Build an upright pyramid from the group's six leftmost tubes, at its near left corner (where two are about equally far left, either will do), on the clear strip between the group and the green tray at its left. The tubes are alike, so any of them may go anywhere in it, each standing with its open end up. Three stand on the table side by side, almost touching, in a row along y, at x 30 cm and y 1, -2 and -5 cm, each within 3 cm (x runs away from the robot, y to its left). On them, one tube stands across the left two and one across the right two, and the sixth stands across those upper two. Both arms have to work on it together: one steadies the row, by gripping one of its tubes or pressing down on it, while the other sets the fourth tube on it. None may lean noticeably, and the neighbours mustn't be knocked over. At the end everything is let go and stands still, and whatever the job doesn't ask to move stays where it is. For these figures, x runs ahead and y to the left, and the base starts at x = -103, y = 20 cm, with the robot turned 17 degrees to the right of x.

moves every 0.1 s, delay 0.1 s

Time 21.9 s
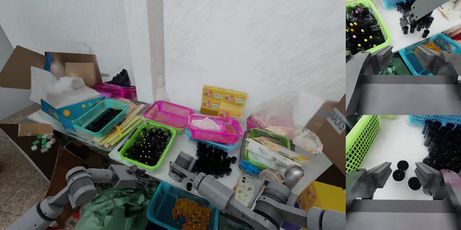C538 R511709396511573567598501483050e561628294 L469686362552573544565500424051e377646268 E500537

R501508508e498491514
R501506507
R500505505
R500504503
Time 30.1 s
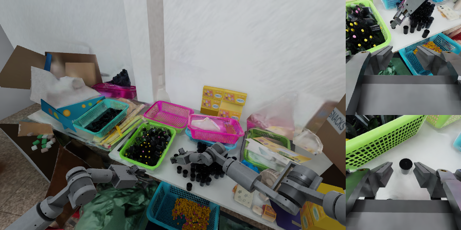C538 R503711412465573559587500550045e588631308 L468686362552573544565500424051e377646268 E500537

R516479475500490500500
R521486463500483500500
R525491460499482500500
R525493461499482500500
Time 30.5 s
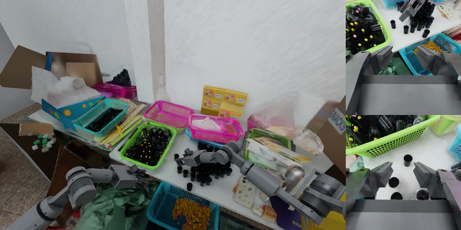C538 R510702400455572553576500565045e606636304 L469686362552573544564500424051e377646268 E500537

R521494467499484501500
R518496471500486500500
R505506487500492500500e511500496
R493517503
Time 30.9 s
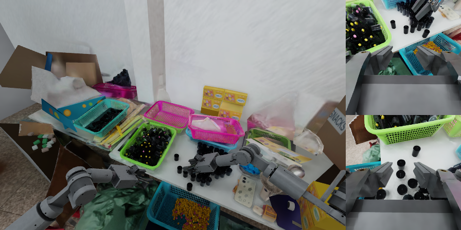C538 R518700388445573541559499581045e623636302 L469686362552573544564500424051e377646268 E500537

R491514504
R494507503
R497503501
hold
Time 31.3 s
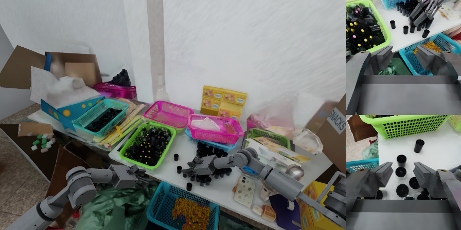C538 R517706388445573540559500581045e621636301 L469686362552573544564500424051e377646268 E500537

hold
hold
R495503502
R491506503
R486511505
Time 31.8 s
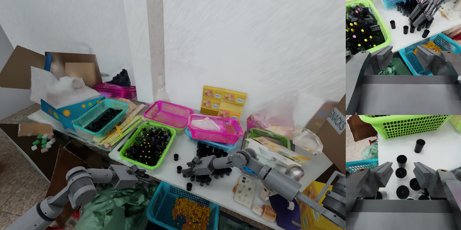C538 R515707388445573540559500581045e619636302 L469686362552573544564500424051e377646268 E500537

R484516508
R486515507
R489512506
R493508504
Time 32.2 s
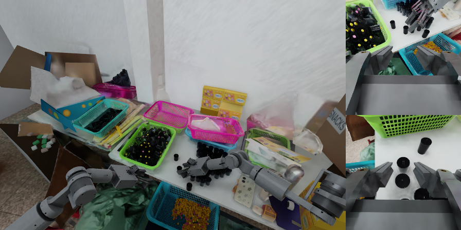C538 R510713391445573540558500581045e612636304 L469686362552573544564500424051e377646268 E500537

R496505503
R498503502500500500475
R499500500500500500475
R499500500500500500483
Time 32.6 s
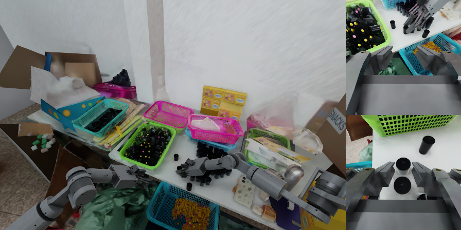C538 R508715392445573540559500581031e609636304 L469686362552573544564500424051e377646268 E500537

hold
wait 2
R500500500500500500506
R500495500
R500490500
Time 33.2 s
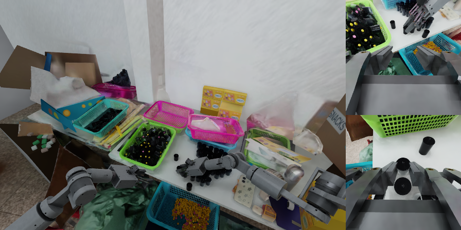C538 R508715392445573540558500581025e609636305 L469686362552573544564500424051e377646268 E500537

R504483508
R507478516
R510486527
R514495536
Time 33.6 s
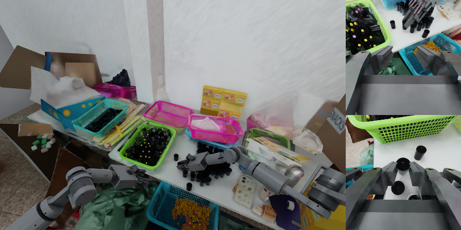C538 R509708396444573539558500582025e610634308 L469686362552573544564500424051e377646268 E500537

R509502530
R502507522
R498507513
R496506506
